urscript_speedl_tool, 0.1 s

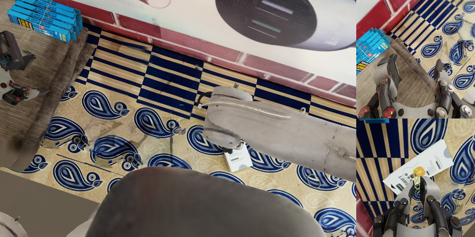R 137 947 107, 20 98 -5, -25 0 -97, 9. L -309 820 230, 67 66 32, 43 0 -90, 64. Camera 1013, 0 99 16, 100 0 0

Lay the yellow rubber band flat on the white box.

speedl(in_tool([-0.001, 0.002, 0.016, 0.00, 0.00, 0.00]), a=5) # right
rq_move(252) # right
speedl(in_tool([0.000, 0.000, 0.000, 0.00, 0.00, 0.00]), a=5) # left
rq_move(116) # left
